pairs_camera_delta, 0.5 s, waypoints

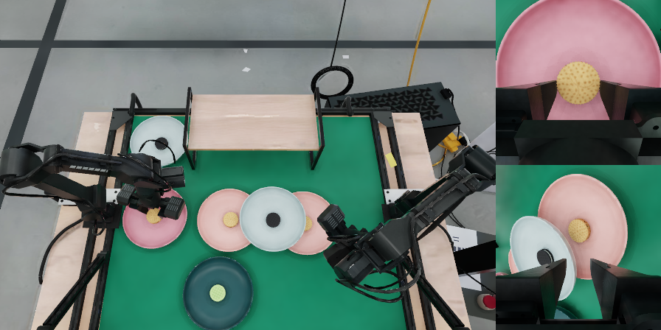R 223 182 892, -36 -2 93, 60 76 24, 25. L -284 149 996, -8 62 78, -96 -25 10, 46. Camera 1018, 0 -41 -91

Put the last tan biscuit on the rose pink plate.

R: position x=+0 y=+0 z=+0 | L: position x=-2 y=+2 z=+5 rotation rx=+0.0 ry=-0.1 rz=+0.2 grip=-14
